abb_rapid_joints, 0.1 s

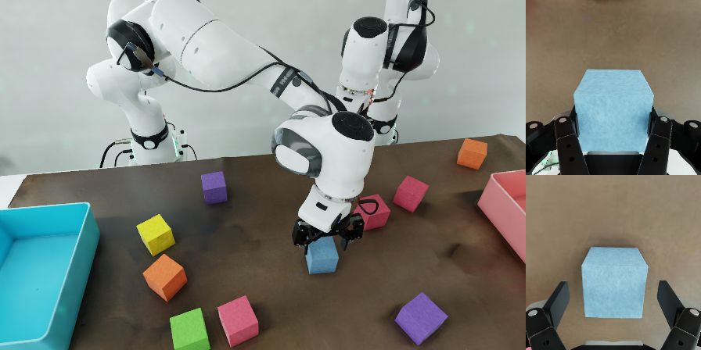R joints 26 36 17 -83 -14 119 48, 551 53 71, 2 0 -100, 0 -100 0, 87. L joints -18 -32 -26 -154 -15 124 -35, 281 169 126, 0 0 -100, 11 -99 0, 61. Camera 963 -139 728, -71 9 -70, 12 99 0
T_ROB_R: MoveAbsJ [25.6,35.8,17.4,-83.3,-14.2,118.8,47.8], vmax, fine, tool0;
T_ROB_R: g_MoveTo 87.1;
T_ROB_L: MoveAbsJ [-18.4,-32.0,-25.9,-154.0,-15.0,124.2,-34.8], vmax, fine, tool0;
T_ROB_L: g_MoveTo 61.3;

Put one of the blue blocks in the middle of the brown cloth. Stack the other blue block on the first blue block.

T_ROB_R: MoveAbsJ [24.5,32.1,18.2,-82.3,-12.2,113.4,46.2], vmax, fine, tool0;
T_ROB_R: g_MoveTo 87.6;
T_ROB_L: MoveAbsJ [-17.9,-31.2,-25.9,-152.7,-14.5,123.6,-34.9], vmax, fine, tool0;
T_ROB_L: g_MoveTo 21.4;
